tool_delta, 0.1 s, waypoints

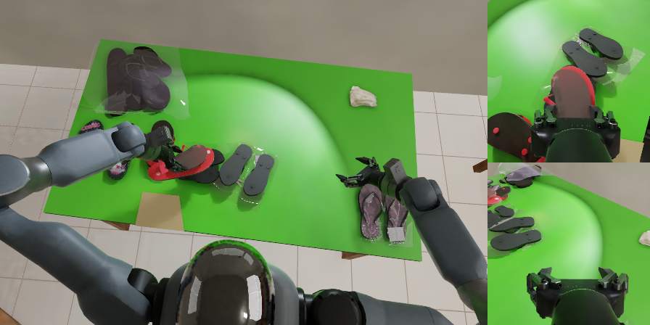R 367 1101 388, -42 74 53, 79 0 62, 94. L -197 1123 417, 38 92 14, 34 0 -94, 66. Camera 1257, 1 94 34, 100 -1 0

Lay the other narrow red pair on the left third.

R499500500499500500501 L391490452497503507459
